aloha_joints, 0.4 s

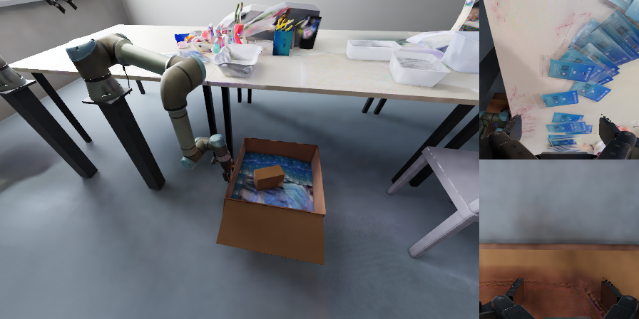R joints -13 8 81 -193 -88 -10, 6 -911 -513, -1 -24 -97, 100 -3 0, 87. L joints 63 -100 119 -128 -121 56, 416 93 274, 3 -57 -82, 100 6 0, 88. Camera -739 -1131 450, 68 15 -72, 20 -98 -2
[1.108, -1.743, 2.076, -2.242, -2.104, 0.970, 1.00, -0.233, 0.135, 1.414, -3.365, -1.532, -0.183, 1.00]

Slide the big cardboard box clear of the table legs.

[1.108, -1.743, 2.076, -2.242, -2.104, 0.970, 1.00, -0.228, 0.113, 1.411, -3.355, -1.533, -0.179, 1.00]
